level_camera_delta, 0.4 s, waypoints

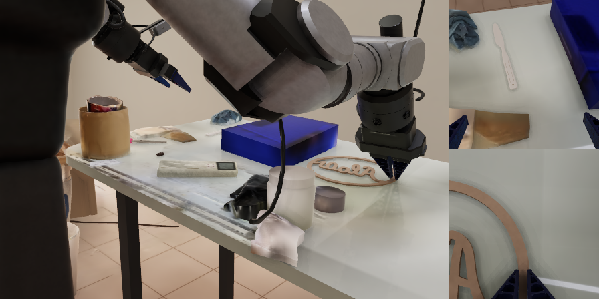R 338 271 798, 36 78 50, 81 0 -59, 9. L -118 134 1072, 67 57 47, 57 0 -82, 103. Camera 283, 0 27 96, 100 -1 0

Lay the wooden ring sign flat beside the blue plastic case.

R504500505500500500491
